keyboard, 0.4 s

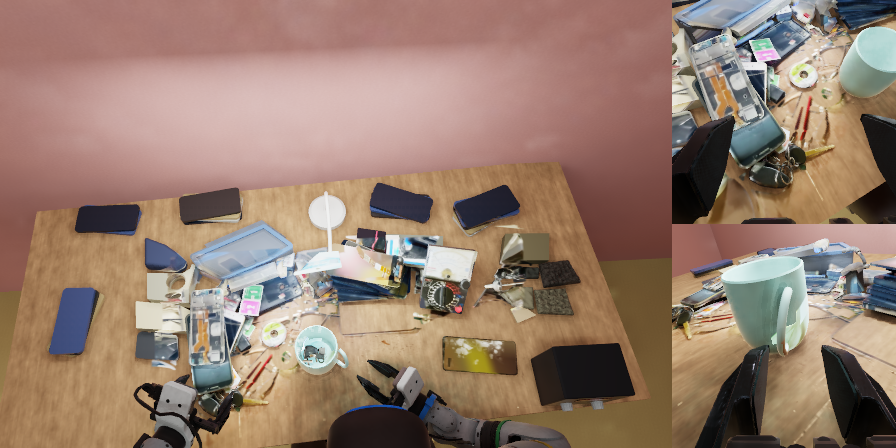R 54 971 164, -81 12 58, 59 16 79, 34. L -227 854 116, 29 57 77, 94 -3 -33, 82. Camera 1030, -1 89 45, 100 1 0

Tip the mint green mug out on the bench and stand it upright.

R> a28 f8 w5 k1 e3 j4 x1
